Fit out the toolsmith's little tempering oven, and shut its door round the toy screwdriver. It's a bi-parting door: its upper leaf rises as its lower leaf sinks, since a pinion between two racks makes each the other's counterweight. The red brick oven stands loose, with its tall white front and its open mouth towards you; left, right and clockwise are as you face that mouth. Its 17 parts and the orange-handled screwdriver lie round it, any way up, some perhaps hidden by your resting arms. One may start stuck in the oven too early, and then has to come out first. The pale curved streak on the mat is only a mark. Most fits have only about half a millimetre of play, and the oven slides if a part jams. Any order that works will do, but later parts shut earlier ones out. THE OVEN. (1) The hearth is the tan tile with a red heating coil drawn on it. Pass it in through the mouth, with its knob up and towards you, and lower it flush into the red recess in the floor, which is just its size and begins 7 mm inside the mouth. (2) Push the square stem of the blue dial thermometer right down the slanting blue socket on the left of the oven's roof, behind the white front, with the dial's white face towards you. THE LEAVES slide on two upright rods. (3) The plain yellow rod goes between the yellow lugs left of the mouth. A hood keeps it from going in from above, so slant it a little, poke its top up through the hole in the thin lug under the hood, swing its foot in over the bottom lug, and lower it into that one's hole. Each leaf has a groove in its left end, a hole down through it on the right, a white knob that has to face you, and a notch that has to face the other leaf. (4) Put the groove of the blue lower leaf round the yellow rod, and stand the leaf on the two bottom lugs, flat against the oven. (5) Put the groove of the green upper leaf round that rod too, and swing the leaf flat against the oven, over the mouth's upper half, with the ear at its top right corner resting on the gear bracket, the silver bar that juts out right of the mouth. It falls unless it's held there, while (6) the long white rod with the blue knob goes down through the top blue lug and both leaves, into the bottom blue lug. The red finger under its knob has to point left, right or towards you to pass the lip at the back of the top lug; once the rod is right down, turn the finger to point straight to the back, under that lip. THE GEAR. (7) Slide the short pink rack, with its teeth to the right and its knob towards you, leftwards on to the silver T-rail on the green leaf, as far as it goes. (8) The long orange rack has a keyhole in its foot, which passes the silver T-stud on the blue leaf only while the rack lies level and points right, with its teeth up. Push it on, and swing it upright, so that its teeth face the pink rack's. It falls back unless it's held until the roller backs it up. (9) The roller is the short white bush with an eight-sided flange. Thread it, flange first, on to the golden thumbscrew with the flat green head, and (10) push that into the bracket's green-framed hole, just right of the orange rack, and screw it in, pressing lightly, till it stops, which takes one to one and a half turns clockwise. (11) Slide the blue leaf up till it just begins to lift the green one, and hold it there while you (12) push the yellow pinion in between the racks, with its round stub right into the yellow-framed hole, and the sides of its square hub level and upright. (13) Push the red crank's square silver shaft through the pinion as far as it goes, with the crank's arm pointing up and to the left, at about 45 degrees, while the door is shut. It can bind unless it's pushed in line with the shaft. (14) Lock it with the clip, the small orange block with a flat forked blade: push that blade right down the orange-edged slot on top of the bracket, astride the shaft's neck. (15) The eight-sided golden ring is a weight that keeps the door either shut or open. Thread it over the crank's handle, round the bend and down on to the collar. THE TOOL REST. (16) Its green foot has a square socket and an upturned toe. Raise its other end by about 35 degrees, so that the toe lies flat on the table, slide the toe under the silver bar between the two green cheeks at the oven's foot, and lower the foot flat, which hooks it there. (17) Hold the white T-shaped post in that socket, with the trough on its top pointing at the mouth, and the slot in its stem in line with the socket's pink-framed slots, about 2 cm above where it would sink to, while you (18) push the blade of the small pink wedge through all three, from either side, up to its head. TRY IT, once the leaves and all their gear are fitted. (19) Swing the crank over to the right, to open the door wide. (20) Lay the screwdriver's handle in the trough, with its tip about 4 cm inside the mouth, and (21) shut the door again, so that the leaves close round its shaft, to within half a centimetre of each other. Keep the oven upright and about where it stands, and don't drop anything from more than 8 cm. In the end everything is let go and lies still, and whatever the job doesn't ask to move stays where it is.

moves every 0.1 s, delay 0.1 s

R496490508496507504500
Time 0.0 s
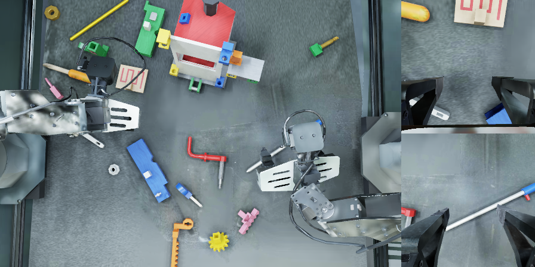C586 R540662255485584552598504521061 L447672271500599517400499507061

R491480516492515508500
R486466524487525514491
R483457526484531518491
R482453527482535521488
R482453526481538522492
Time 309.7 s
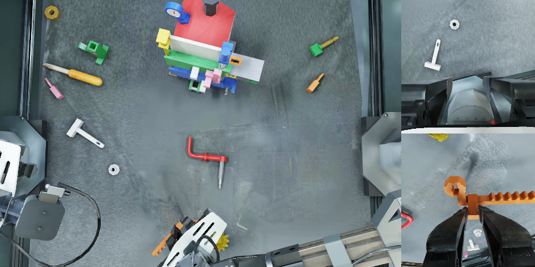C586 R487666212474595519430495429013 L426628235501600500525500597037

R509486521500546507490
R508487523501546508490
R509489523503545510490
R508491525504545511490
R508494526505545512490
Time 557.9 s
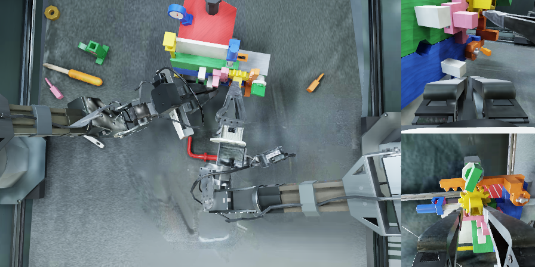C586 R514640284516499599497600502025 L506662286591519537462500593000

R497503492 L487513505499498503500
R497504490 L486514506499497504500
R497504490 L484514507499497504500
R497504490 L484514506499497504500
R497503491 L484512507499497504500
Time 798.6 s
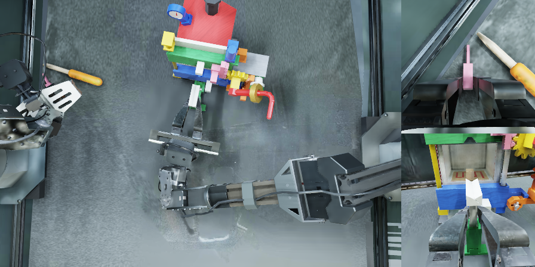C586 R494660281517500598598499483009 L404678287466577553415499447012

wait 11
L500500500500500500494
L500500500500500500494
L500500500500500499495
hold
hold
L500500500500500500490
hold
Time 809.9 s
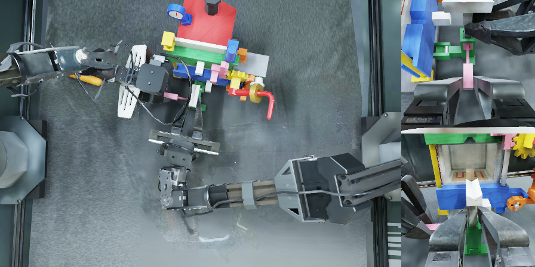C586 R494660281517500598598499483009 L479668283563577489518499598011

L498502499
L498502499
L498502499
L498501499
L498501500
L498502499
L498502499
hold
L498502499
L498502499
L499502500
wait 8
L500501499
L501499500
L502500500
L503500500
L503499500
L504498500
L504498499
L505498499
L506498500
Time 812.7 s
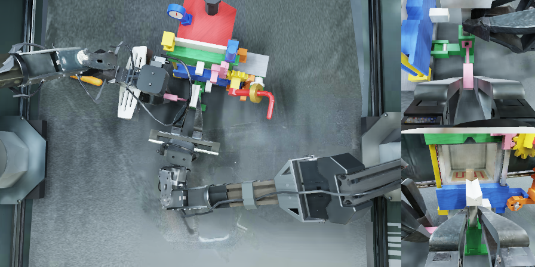C586 R494660281517500598598499483009 L478670283563577489519500598011

L506497500500500499490
L507497500
L507497500
L500500500500500500490
L500500500
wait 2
L500499501
L499499501
L498498502500500499490
L498498502
L498498502
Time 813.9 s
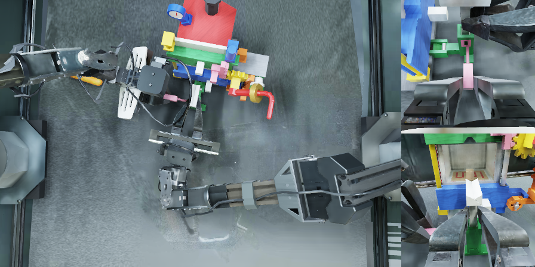C586 R494660281517500598598499483009 L478670282562577488519500598011

L499497502
L500496503
L500495503
L500495503
L500495503
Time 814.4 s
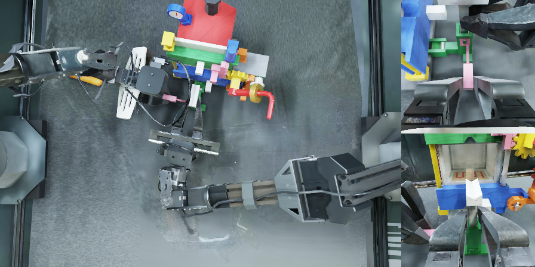C586 R493660281517500598598499483009 L478670282562577487520500598011

L501495503
L501495503
L501495503
L500496502
L501495503
L501495503
L501495503
L501495503
L501495503
L501496503
L501497502
L501498501
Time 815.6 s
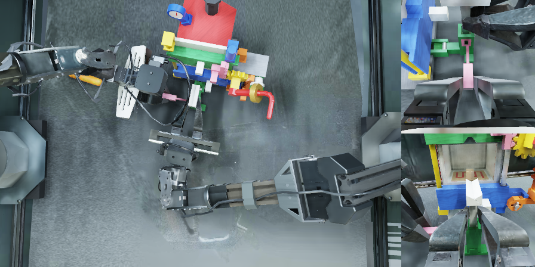C586 R494660281517500598598499483009 L478669283562577488520500598011

L501498500
L501498500
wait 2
L501498501
L502498501
L502499500
L502499500
L503498501
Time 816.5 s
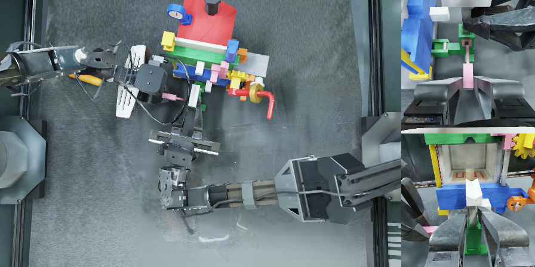C586 R494660281517500598598499483009 L478669283563577488519500598011

L503498502
L503499501
L503498501
L503498501
L503499501
L503498501
L503498501
L503498501
L503498501
L503498501
L503498501
L503498501
L503498502
L503498501
L502499501
L502499501
L502499501
L502499501
L502499501
L502499501
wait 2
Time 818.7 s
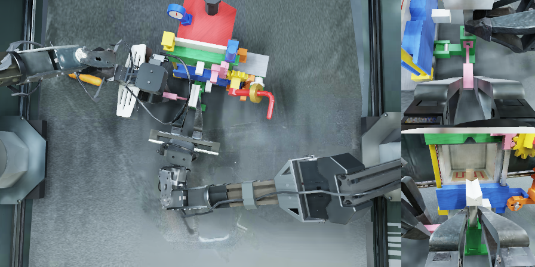C586 R494660281517500598598499483009 L478669283563577488519500598011

hold
hold
hold
hold
L501501500
hold
L502501499
L502501499
L502501498
L502500498
L502500498
L503500498
L503500497
L504500497
L504500496
L500500500
hold
hold
hold
L501500499
hold
hold
L501500499
L502500499
L502500499
L502500498
L500500500
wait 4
L500500499
hold
L500500498
L500500498
L500500498
L500500498
L500500498
L500500497
L500500497
L500500500
L500500500
hold
hold
L499501500
L498500499
L497501499
L496500499
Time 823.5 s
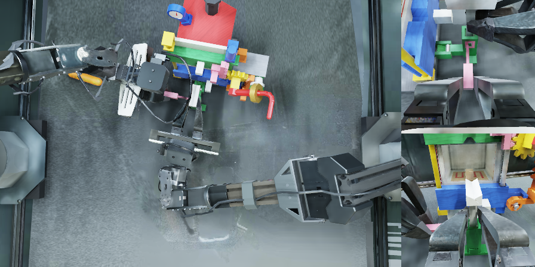C586 R494660281518500598598499482009 L479669284563577488519499598011

L495501499
L494501500500500501490
L495500499
L495500498
L495500498
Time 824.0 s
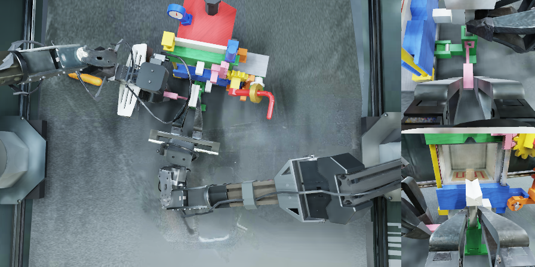C586 R493660281517500599599499483009 L478669284563577488519499598011

L494501497
L495501497
L496500497
L496500497
L496500498
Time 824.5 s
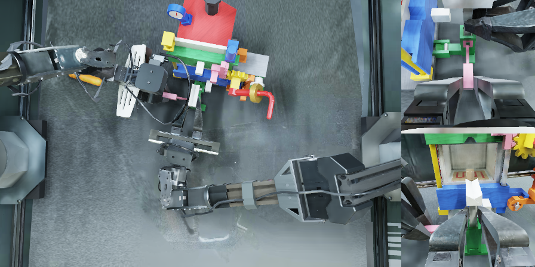C586 R493660281517500599599499483009 L478669283563577488519500598011

L495501498
L495501498
L496500499
L496501499
L496501499
L497501500
L497501500
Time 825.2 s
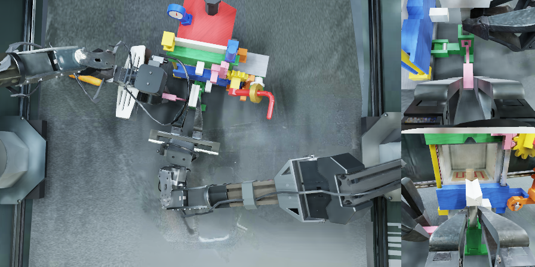C586 R493660281517500598598499483009 L477669283563577488519500598011

L498500500
L497501500
L497501500
L497501500
L497501499
L498500500
L498500500
L497501500
L497501500
L498500500
L498500500
L498500500
L498500500
L497501500
L498501500
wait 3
L499500501
hold
L501499501
hold
L501499501
L502499502
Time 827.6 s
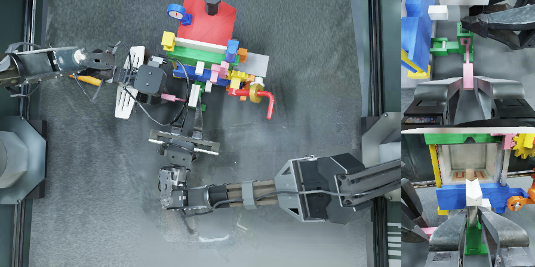C586 R494660281517500598598499483009 L477669283562577488519500598011

L502499502
L502499503
L503499502
L502499502
L502499502
L503498502
L503498502
L502499502
L502499502
L502499501
L502499502
L503499502
L503498503
L502499502
L502499502
L503498502
L502499502
L503498502
L502499502
L503499502
L502499502
L503498502
L503499502
L503498502
L503498502
L503498502
L503498502
L503498502
L503499502
L504498502
L505497503
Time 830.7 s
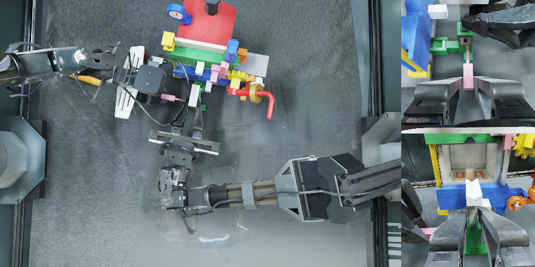C586 R494660281517500598598499483009 L477669282562578488519500598011

L505497503
L505497503
L505498502
L505498502
L505498502
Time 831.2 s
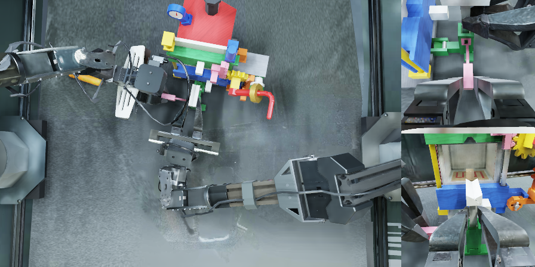C586 R494660281517500598598499483009 L477669283562578488519500598011

L505498502
L504498502
L504498502
L504498502
L504499502
L504498502
L504498502
L504498502
L504498502
L504498502
L504498502
L504498502
L504498502
L503499501
L502500501
hold
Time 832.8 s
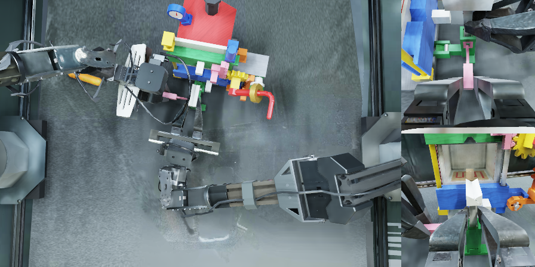C586 R494660281517500598598499483009 L478668283563577488519500598011

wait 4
L502501500
L504500500
L503500500
L502500500
hold
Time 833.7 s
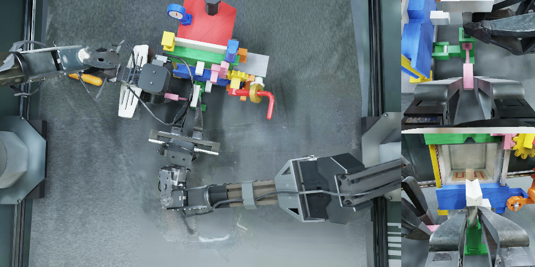C586 R494660281517500598598499483009 L479669283562577488519500598011

L501501500
L503500499
L504501500
L505500500
L504500500
